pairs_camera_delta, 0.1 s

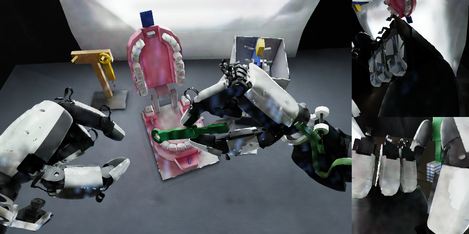R 24 20 328, -87 43 -22, 39 90 20, 14, tips 39 92 67, 40 53 73, 25 72 4, 39 72 -9, 54 69 -26. L -82 47 321, 95 -10 30, -22 -89 39, 26, tips 31 -95 69, 31 -45 69, 17 -69 6, 32 -69 -7, 46 -70 -20. Camera 485, -5 -59 -81

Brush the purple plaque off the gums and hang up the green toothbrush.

R: position x=-6 y=-3 z=-7 rotation rx=-8.9 ry=-1.4 rz=+4.0 grip=-14 index index_x=+0 index_y=+0 index_z=+0 | L: position x=+0 y=+0 z=+0 grip=-3 thumb thumb_x=+0 thumb_y=+0 thumb_z=+0 index index_x=+0 index_y=+0 index_z=+0
